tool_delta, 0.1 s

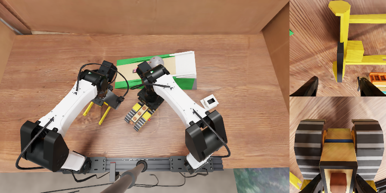R 9 729 206, -18 97 -18, 75 1 -66, 31. L -209 736 255, -22 97 13, -47 1 -88, 45. Camera 850, 0 95 33, 100 0 0

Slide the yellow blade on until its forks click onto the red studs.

R500500500500500500469 L497500518500499500501
